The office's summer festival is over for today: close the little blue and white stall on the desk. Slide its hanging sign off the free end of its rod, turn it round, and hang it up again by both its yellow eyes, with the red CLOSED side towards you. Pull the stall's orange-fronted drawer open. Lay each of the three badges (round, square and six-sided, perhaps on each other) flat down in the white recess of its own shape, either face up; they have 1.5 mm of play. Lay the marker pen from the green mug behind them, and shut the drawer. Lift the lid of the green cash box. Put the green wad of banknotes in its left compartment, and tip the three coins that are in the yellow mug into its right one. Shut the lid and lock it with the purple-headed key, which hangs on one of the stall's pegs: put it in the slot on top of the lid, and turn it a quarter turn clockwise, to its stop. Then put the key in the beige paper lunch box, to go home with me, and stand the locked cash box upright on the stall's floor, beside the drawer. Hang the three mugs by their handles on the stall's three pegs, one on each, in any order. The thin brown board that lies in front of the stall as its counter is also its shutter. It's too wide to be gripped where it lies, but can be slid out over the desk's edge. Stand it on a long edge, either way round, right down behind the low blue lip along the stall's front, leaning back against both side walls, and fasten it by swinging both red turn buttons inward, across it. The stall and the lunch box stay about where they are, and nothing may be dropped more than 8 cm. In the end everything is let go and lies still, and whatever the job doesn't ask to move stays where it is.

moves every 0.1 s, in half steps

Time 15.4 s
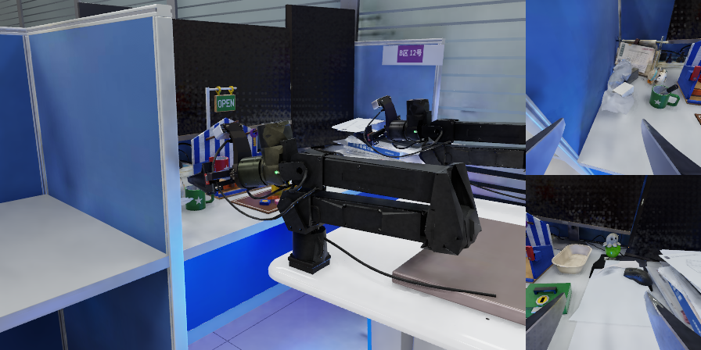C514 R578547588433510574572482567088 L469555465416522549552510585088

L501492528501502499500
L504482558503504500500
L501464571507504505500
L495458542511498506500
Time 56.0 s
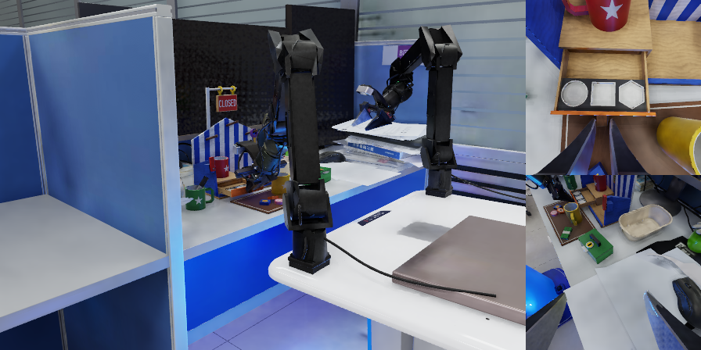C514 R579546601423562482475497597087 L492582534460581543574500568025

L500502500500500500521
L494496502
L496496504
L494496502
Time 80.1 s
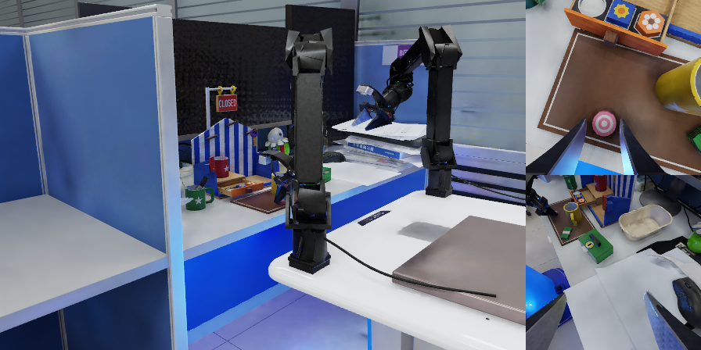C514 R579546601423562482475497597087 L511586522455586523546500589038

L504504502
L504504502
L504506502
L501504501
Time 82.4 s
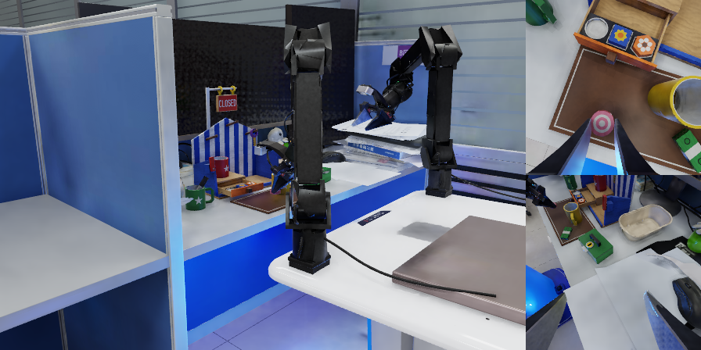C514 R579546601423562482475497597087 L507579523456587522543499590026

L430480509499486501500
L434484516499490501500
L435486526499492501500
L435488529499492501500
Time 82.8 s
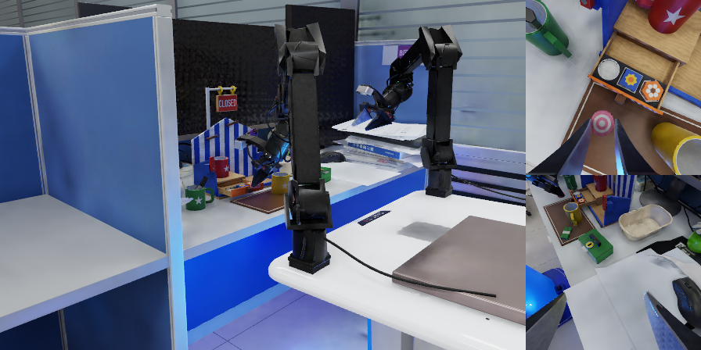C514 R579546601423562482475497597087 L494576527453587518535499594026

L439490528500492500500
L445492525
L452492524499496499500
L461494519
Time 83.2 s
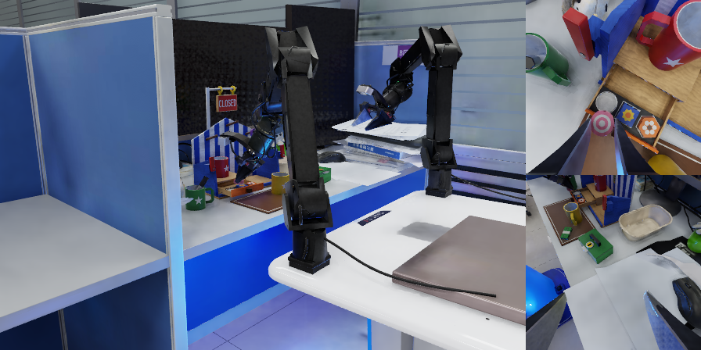C514 R579546601423562482475497597087 L484575532453587516531499595026

L475496511499498501500
L485506508
L487512506
L485512508500498500500
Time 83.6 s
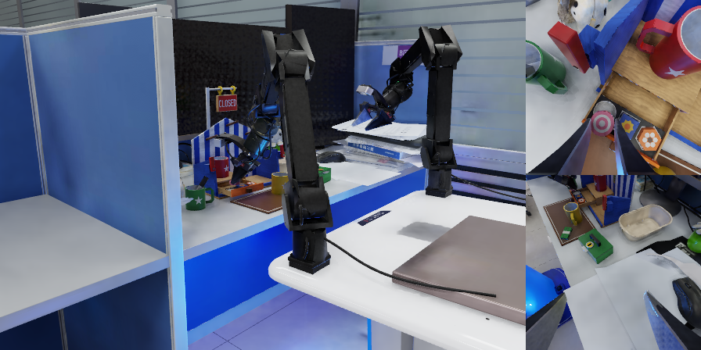C514 R579546601423562482475497597087 L481577534453587515531500595026

L487508509
L493510507
L497512505
L498514504
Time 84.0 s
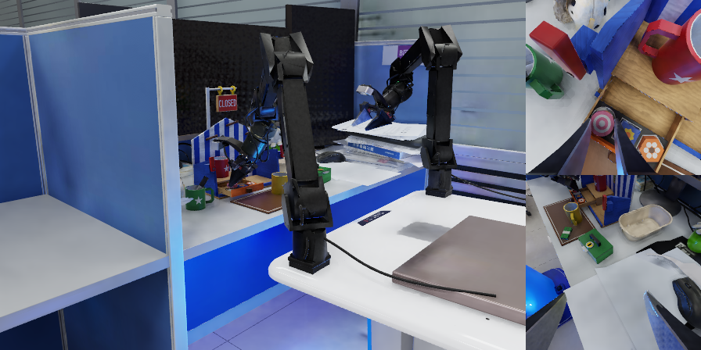C514 R579546601423562482475497597087 L480579534453587515530500595026

L499512501
L499506501
hold
hold
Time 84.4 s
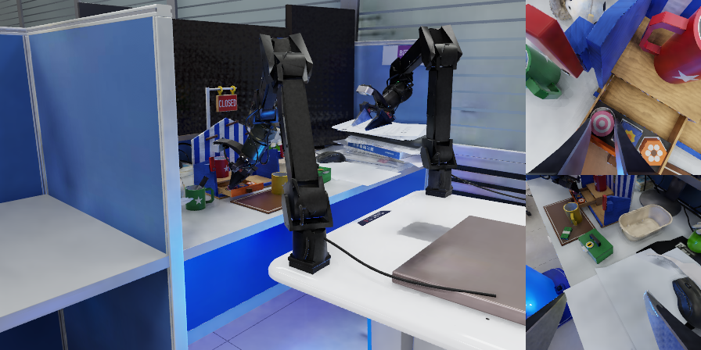C514 R579546601423562482475497597087 L480580534453587515530500595026

hold
L497500500500500500514
L497500500500500500507
hold
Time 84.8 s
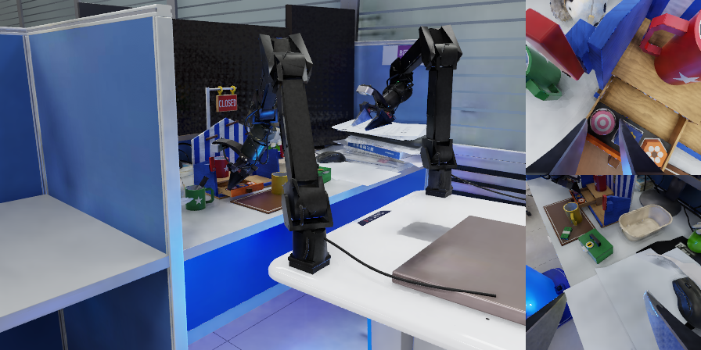C514 R579546601423562482475497597087 L480580534453587515530500595035

hold
hold
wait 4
L499478496501504504500
L499456490504510507500
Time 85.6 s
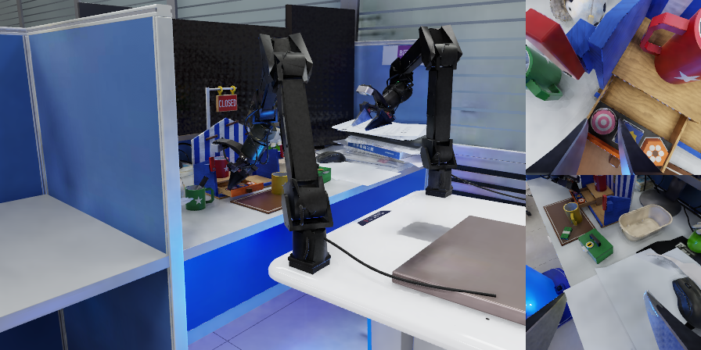C514 R579546601423562482475497597087 L480579534453587516532500595034

L497458481506522516500
L493470477509532522500
L492486475507536526500
L487484479510538526500
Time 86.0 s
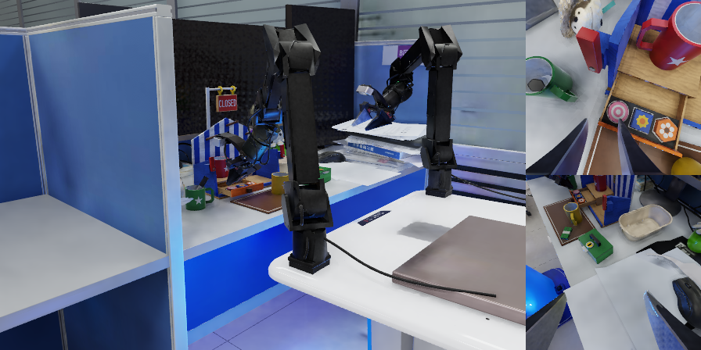C514 R579546601423562482475497597087 L479576528448581528549501587034

L486482481511536528500
L488480481513538526500
L491482484513538526500
L491482487511540525500
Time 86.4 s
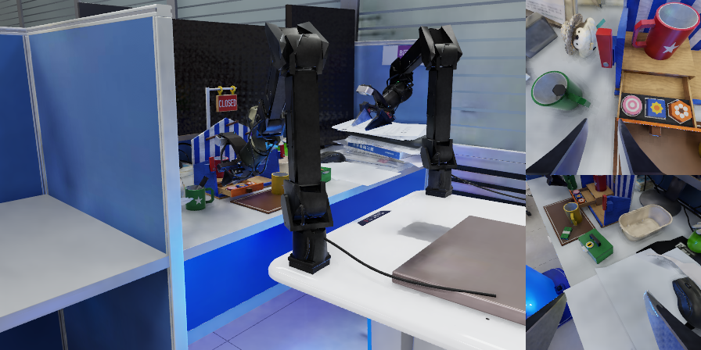C514 R579546601423562482475497597087 L477575523446572543565505576034

L489482488511540525500
L491482490511540525500
L491482490513540526500
L489482491513540526500
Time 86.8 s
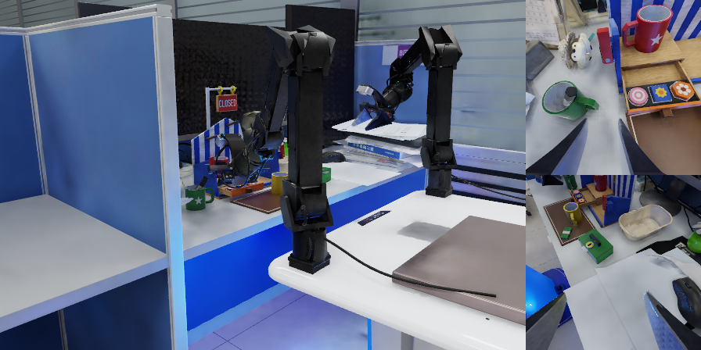C514 R579546601423562482475497597087 L475574518449562560582512556034

L486480491513540526500
L488480492513542526500
L486480494513542526500
L488480495513542526500
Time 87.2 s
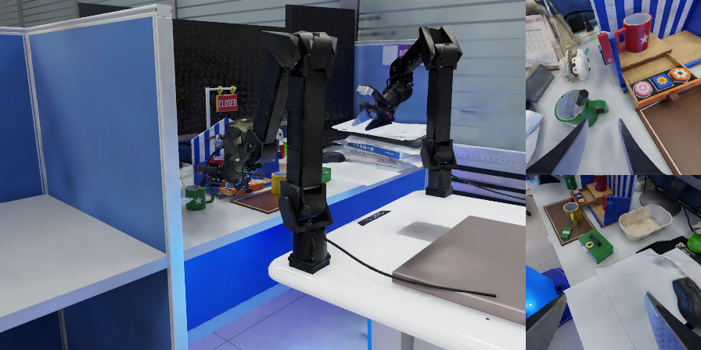C514 R579546601423562482475497597087 L471573514457551574590522537034

L486480496513542526500
L488484495513544526500
L488484495513544526500
L489484497513544526500
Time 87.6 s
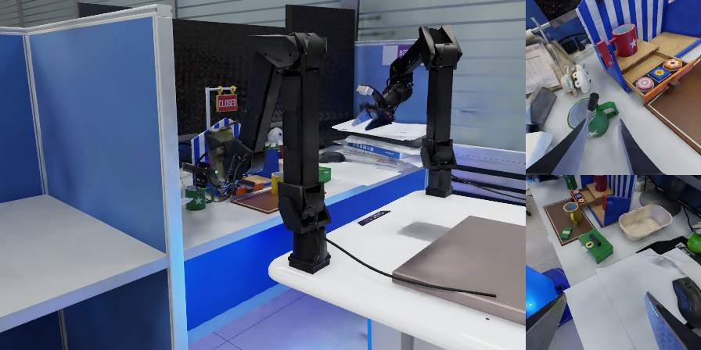C514 R579546601423562482475497597087 L466572512470542586593532517034

L496486501507530517500
L496486501507528517500
L496488498506526516500
L493490495508528515500
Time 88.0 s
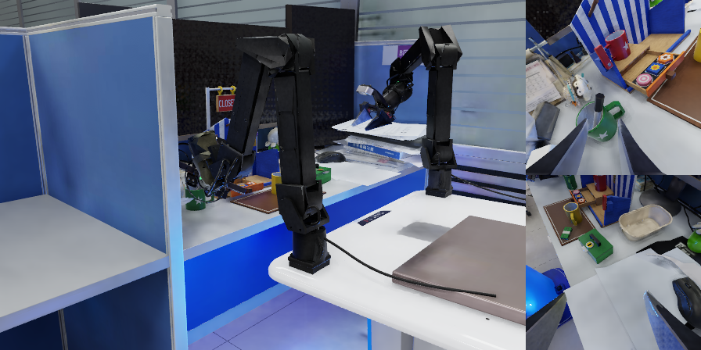C514 R579546601423562482475497597087 L464571511480536591591541504034

L496490498508528515500
L496492496508526515500
L496494496508526515500
L500494497505522512500
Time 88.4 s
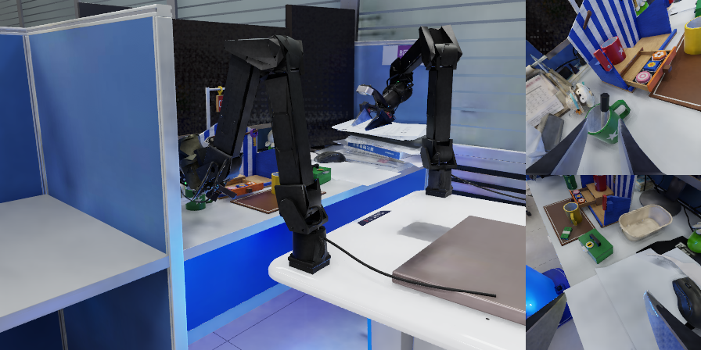C514 R579546601423562482475497597087 L461570510489532594587549493034

L504494499502514506500
L507496502501508501500
L507496502503506500500
L507496502
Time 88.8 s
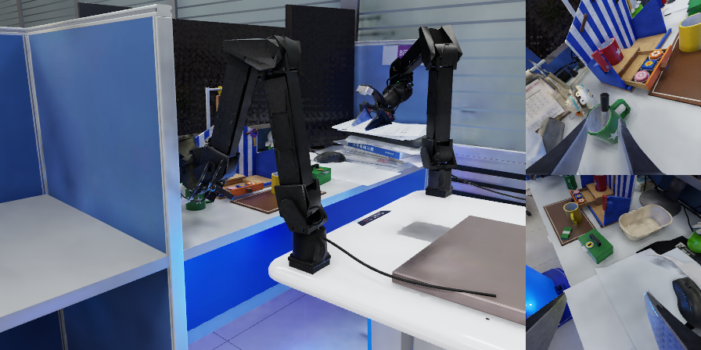C514 R579546601423562482475497597087 L461570510492531595586550490034

L507496502
L504496502
hold
hold
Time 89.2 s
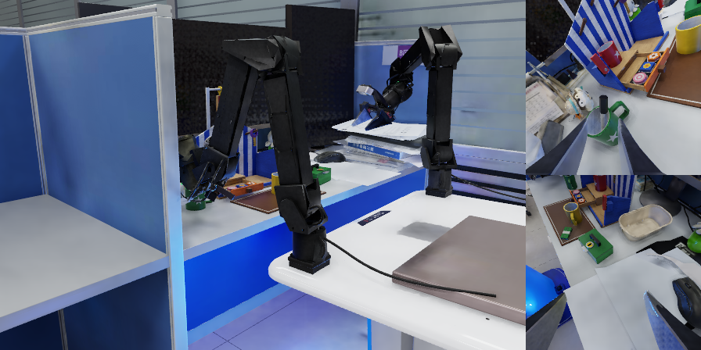C514 R579546601423562482475497597087 L462569511494530595586550490034

hold
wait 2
L498504515501498501500
L497508527
L493508531504496502500
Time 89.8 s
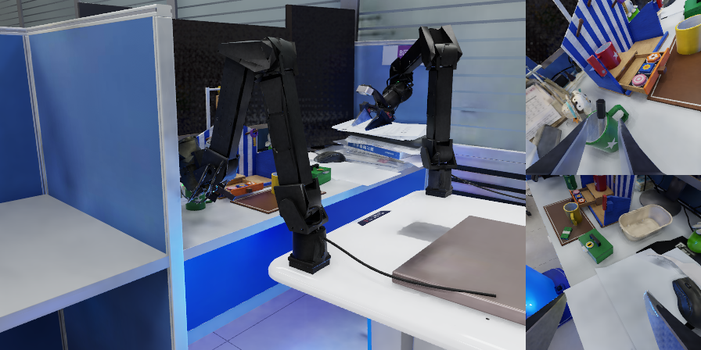C514 R579546601423562482475497597087 L462570513494529595585551489034

L487504525504494502500
L489502521503494500500
L491500516
L492502515
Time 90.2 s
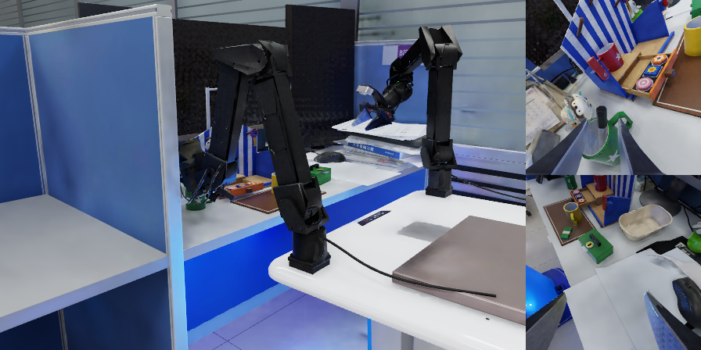C514 R579546601423562482475497597087 L461571517493528596585552491034

L492504515
L492504518
L492502512
L493500507
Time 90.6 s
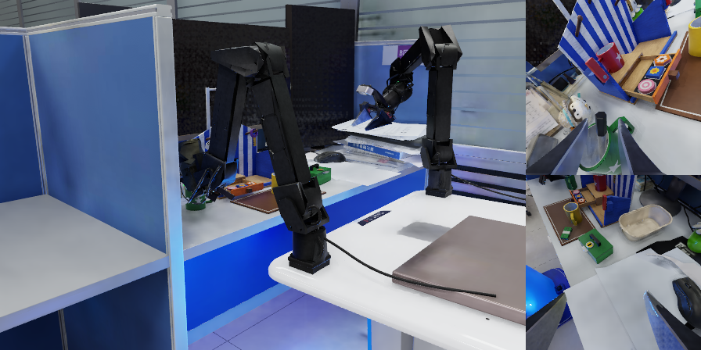C514 R579546601423562482475497597087 L461571520493528596585552491034

L494500502
L496500501
L496500501
L494500500
L496500501
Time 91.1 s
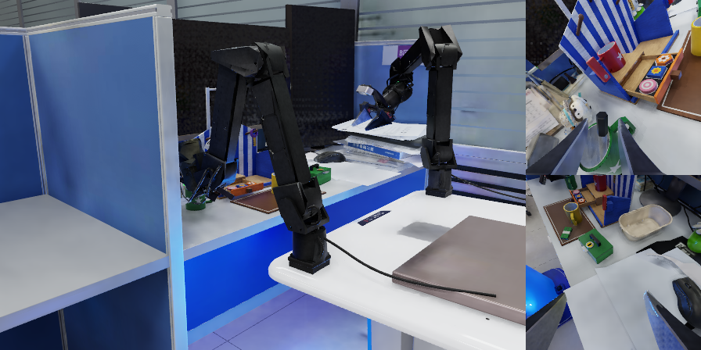C514 R579546601423562482475497597087 L461572520492528596585552492034

hold
L497500500500500500495
L500500500500500500495
L500500500500500500490
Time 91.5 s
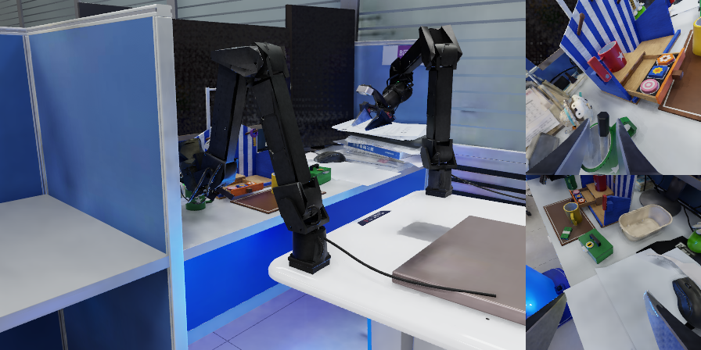C514 R579546601423562482475497597087 L460571520492528596585552492028

L500500500500500500490
L500500500500500500490
L500500500500500500490
L500500500500500500491
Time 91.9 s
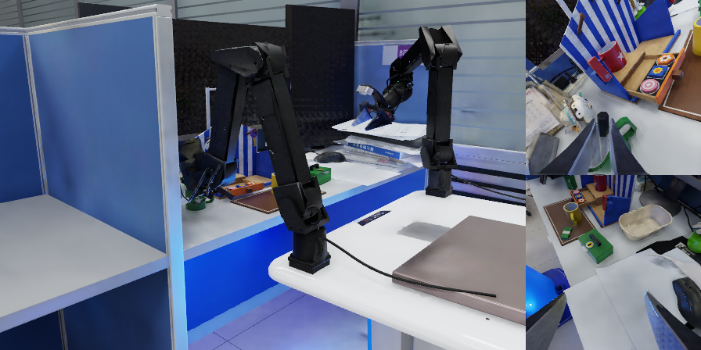C514 R579546601423562482475497597087 L460571520492528596585552492014

L500500500500500500492
L500500500500500500494
L500500500500500500494
L500500500500500500495
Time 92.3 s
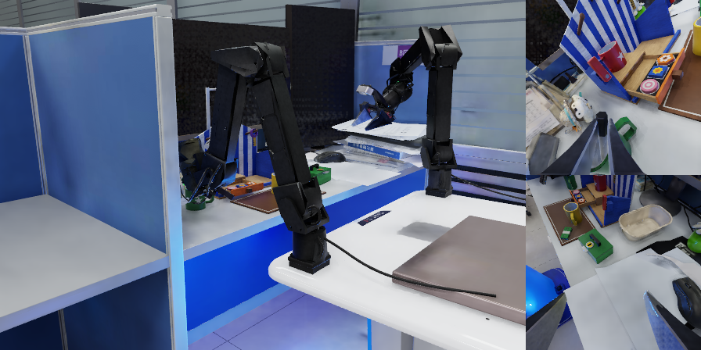C514 R579546601423562482475497597087 L460571520492528596585552492012

L500500500500500500505
hold
hold
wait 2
L505474503
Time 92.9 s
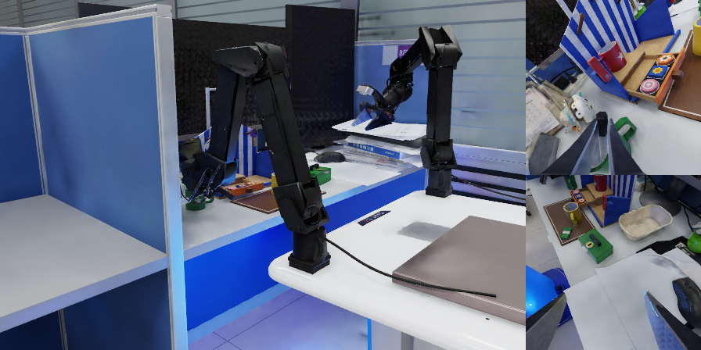C514 R579546601423562482475497597087 L460571520492528596585552492012

L512446505
L518428508
L519430510497500500500
L533456510481500503500
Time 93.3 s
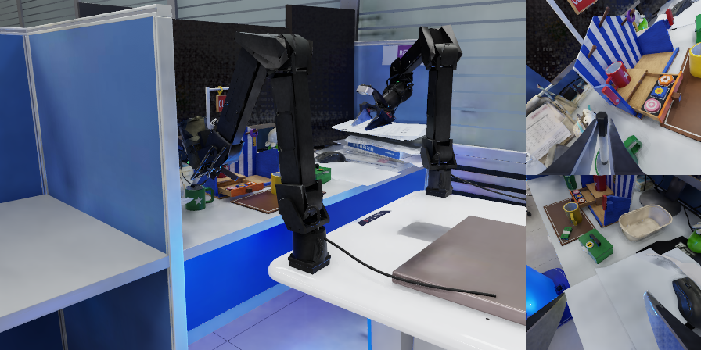C514 R579546601423562482475497597087 L464558522492528596584553492012

L546480513467502508500
L554500513458502510500
L552508510455502510500
L550508509455502513500
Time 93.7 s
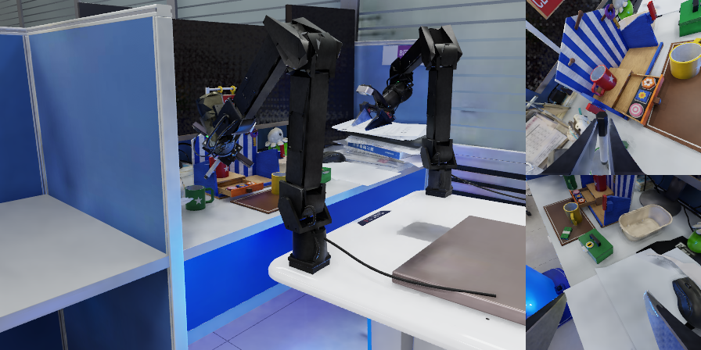C514 R579546601423562482475497597087 L474555525492549587581554477012

L550506509455502513500
L550504509457502514500
L549504507457502514500
L546504507458502513500
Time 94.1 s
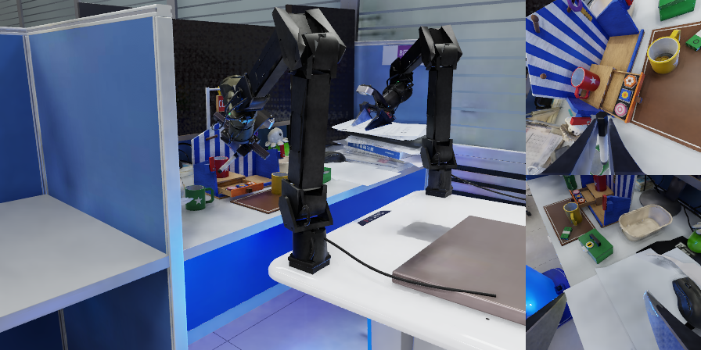C514 R579546601423562482475497597087 L483555528489568572575553461012

L545508508457502512500
L540514512455502513500
L537516518455502513500
L525524526457502514500
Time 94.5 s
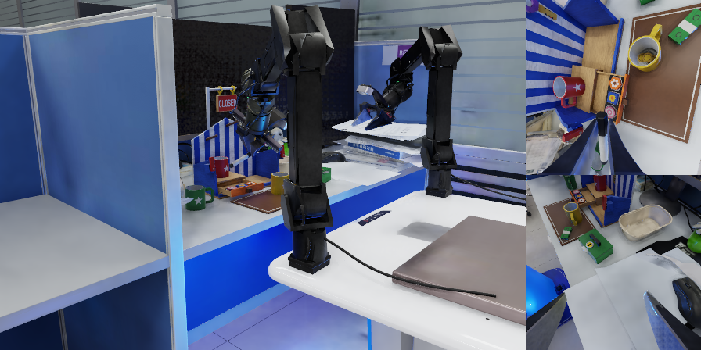C514 R579546601423562482475497597087 L491556533484584553569547445012

L518530529457502514500
L498540537464502511500
L481546541473500508500
L473546542477500507500
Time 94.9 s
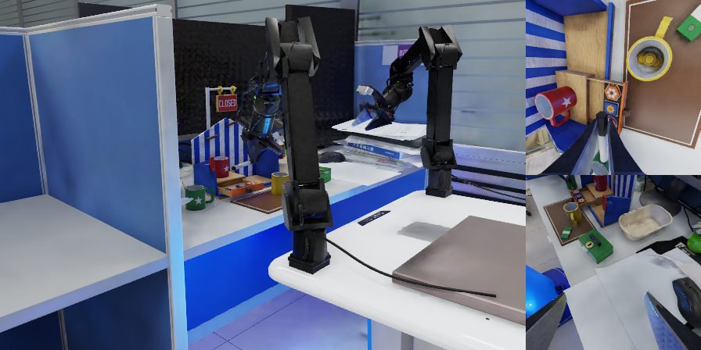C514 R579546601423562482475497597087 L491564542480591535566539436012

L468542542483502507500
L466540541486502505500
L468536536488502505500
L476528524490502504500
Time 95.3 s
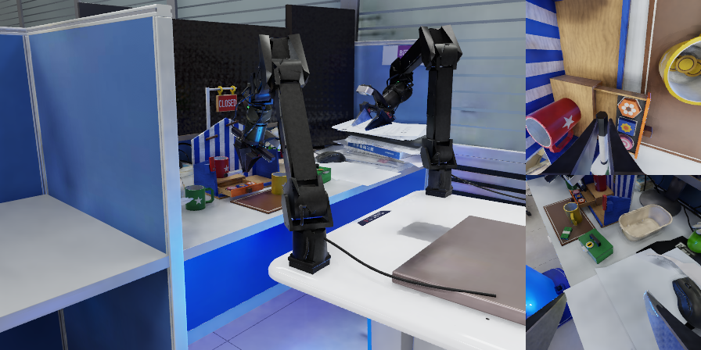C514 R579546601423562482475497597087 L485571551477593528565536433012

L484526512493502504500
L490526506494502502500
L491526505
L493518507
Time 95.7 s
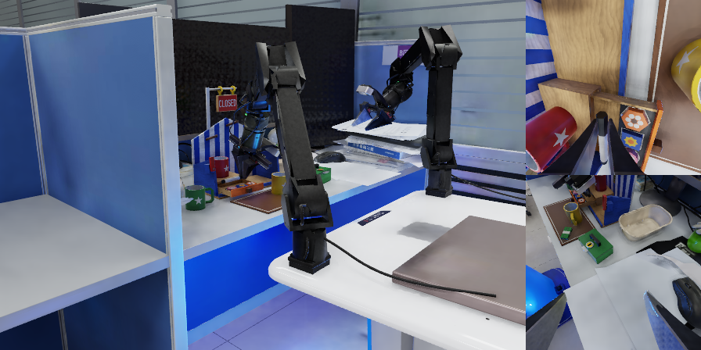C514 R579546601423562482475497597087 L484577553477594526565534432012

L494508505
L496508501
L497508500
L496514498
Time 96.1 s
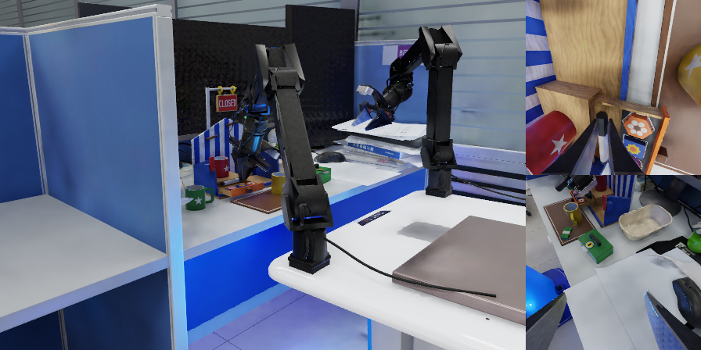C514 R579546601423562482475497597087 L483579553477594527565535432012

L497516497
L497516497
L497510497
L497504497
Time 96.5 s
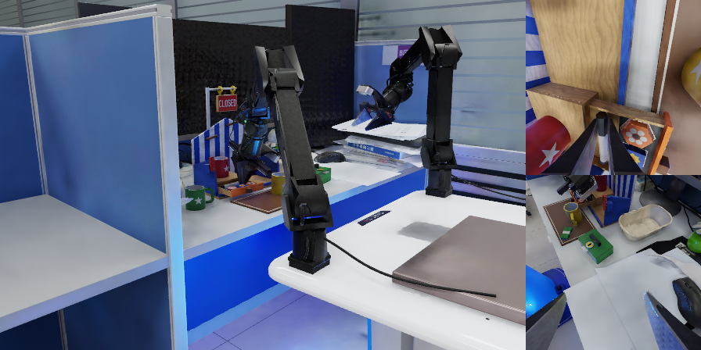C514 R579546601423562482475497597087 L483581553477594526565535432012

L497500497
L499500496
L499500496
L499500496
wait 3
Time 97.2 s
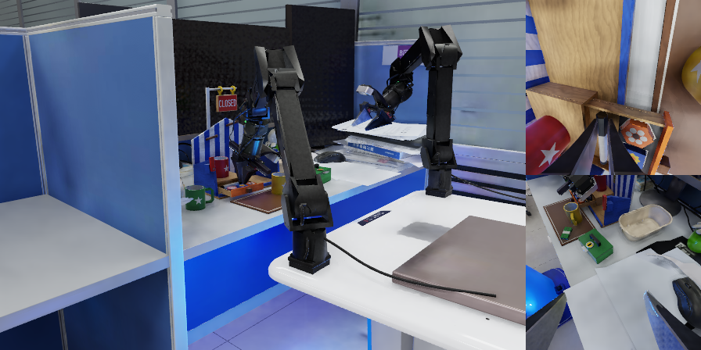C514 R579546601423562482475497597087 L483581553477594526564535432012

hold
hold
L500500500499500501514
L500500500499500501508
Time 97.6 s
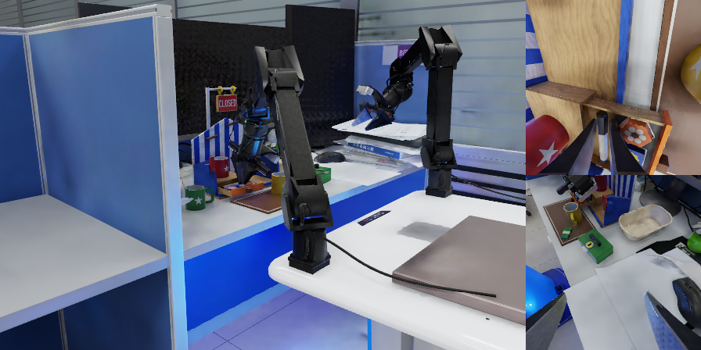C514 R579546601423562482475497597087 L483581553476594525564535432018

hold
hold
hold
hold
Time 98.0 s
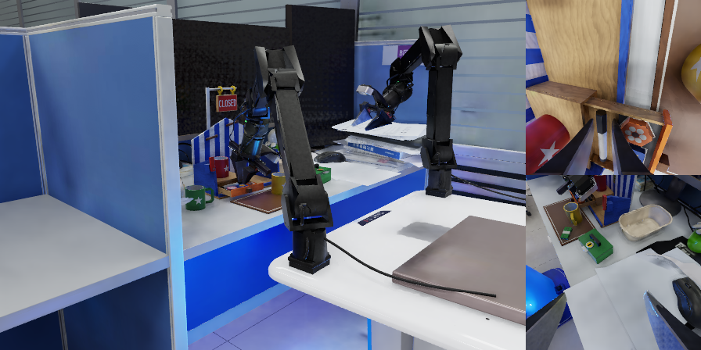C514 R579546601423562482475497597087 L483581553476594525564535431020

hold
L501476499501498499500
L500450497503496497500
L502448490510482494500
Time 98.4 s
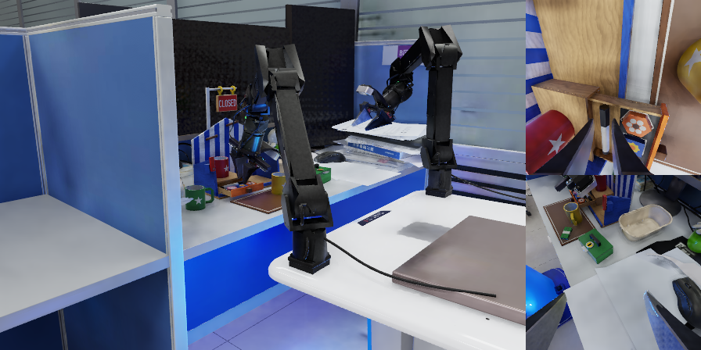C514 R579546601423562482475497597087 L483577552476594525565535432020

L505456485519468491500
L508476482521462487500
L508486485523460487500
L509486486525460486500
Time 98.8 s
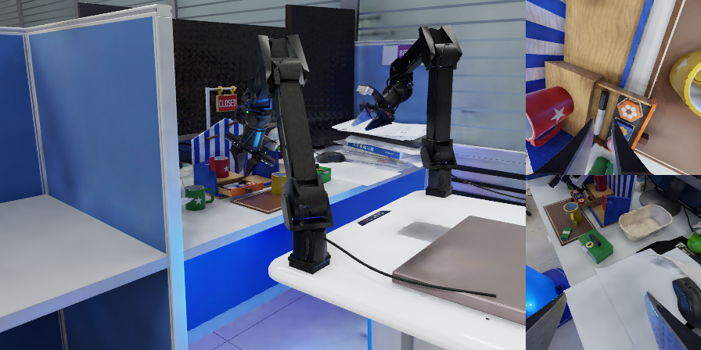C514 R579546601423562482475497597087 L484574548475592529580537452020

L509484489528460486500
L508484491528460486500
L508486491528460486500
L509488489526458487500
